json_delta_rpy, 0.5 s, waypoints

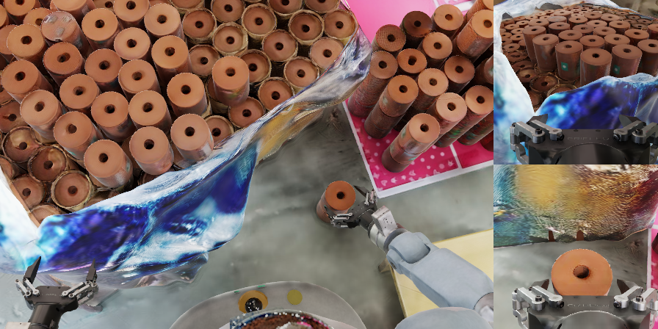R 355 -302 172, 67 26 -69, 37 -93 1, 99. L 295 329 560, 78 -21 -59, -27 -96 -1, 104. Camera 116 13 1631, 25 -6 -97, -23 -97 0

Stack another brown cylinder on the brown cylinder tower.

{"right": {"position": {"x": 10.5, "y": 10.5, "z": 178.4}, "rotation": {"roll": 0.5, "pitch": -0.3, "yaw": 13.7}, "grip": 0.97}}
